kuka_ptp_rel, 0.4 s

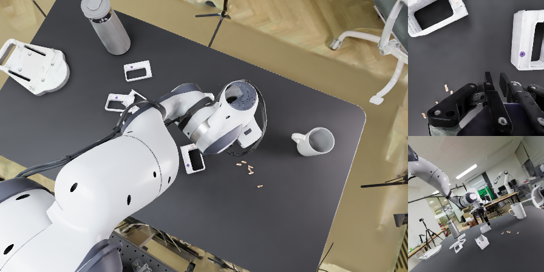R joints -1 33 -12 -110 11 141 51, 613 -143 81, 0 -1 -100, 95 32 0, 19. Camera 400 -163 964, 18 9 -98, 47 -88 0

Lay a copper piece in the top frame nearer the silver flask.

PTP_REL {A1 -4.09, A2 -0.21, A3 -0.98, A4 -1.95, A5 1.01, A6 1.49, A7 -3.84}
GRIP(19.9)
